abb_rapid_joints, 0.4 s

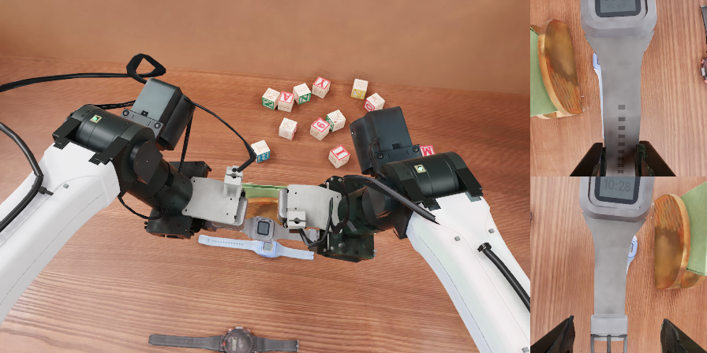R joints 19 91 81 -62 -22 -73, 308 -77 199, 13 43 -89, 99 5 16, 48. L joints -19 96 85 -67 22 76, 307 78 200, 7 -42 -90, -99 10 -12, 16. Camera 40 -17 805, 50 3 -87, 10 -99 2
T_ROB_R: MoveAbsJ [18.7,91.5,80.6,-62.4,-21.6,-73.0], vmax, fine, tool0;
T_ROB_R: g_MoveTo 48.2;
T_ROB_L: MoveAbsJ [-19.1,96.0,85.1,-67.3,22.0,76.0], vmax, fine, tool0;
T_ROB_L: g_MoveTo 16.3;

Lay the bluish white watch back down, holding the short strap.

T_ROB_R: MoveAbsJ [19.7,93.0,80.1,-61.7,-22.3,-71.4], vmax, fine, tool0;
T_ROB_R: g_MoveTo 47.9;
T_ROB_L: g_MoveTo 0.0;
